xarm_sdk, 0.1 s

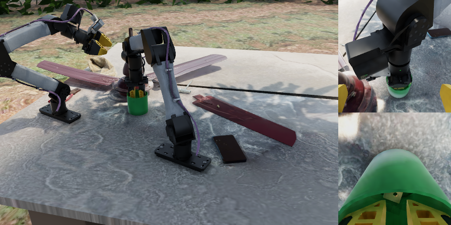R 217 45 68, -1 -1 -100, 54 -84 0, 17. L 171 154 289, 45 -79 -42, -87 -49 1, 93. Camera -837 -781 711, 74 47 -48, 53 -85 -1
right.set_servo_cartesian([217.4, 44.8, 67.5, 179.8, 0.6, 33.0])
right.set_gripper_position(152)
left.set_servo_cartesian([171.5, 154.1, 289.0, 179.3, -65.5, -59.9])
left.set_gripper_position(846)

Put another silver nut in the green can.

right.set_servo_cartesian([217.9, 43.8, 94.2, 179.9, 0.5, 32.6])
right.set_gripper_position(158)
left.set_servo_cartesian([171.5, 154.0, 288.9, 179.1, -65.4, -59.8])
left.set_gripper_position(850)
